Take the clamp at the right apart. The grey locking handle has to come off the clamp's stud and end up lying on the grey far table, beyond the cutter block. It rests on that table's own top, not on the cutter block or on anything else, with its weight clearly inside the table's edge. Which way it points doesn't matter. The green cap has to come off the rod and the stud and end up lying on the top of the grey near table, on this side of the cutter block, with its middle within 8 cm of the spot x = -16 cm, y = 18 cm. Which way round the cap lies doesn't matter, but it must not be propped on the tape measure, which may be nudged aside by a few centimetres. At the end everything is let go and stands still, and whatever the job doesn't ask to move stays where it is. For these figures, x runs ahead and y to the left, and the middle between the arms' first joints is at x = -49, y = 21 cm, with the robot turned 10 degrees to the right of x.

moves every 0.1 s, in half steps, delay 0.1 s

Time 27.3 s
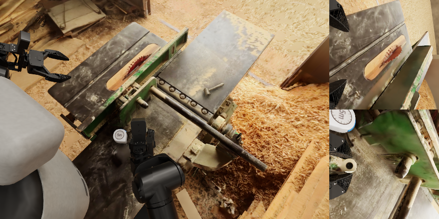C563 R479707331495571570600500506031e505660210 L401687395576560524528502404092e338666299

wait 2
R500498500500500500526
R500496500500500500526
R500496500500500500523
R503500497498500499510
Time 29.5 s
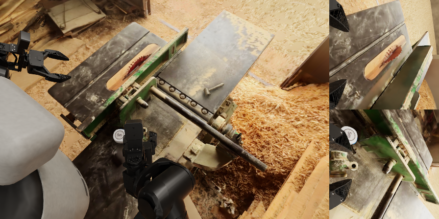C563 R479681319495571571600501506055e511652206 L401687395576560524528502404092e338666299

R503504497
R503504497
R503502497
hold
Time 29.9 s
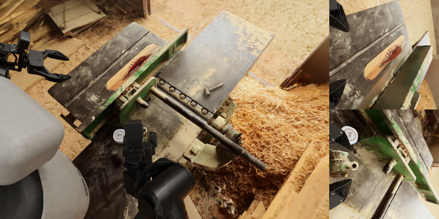C563 R479681319495571570600501506055e511652206 L401687395576560524528502404092e338666299

hold
hold
hold
hold
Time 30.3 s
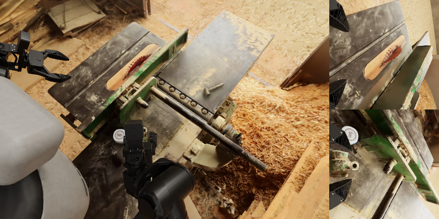C563 R479681319495571570600501506055e511652206 L401687395576560524528502404092e338666299

done
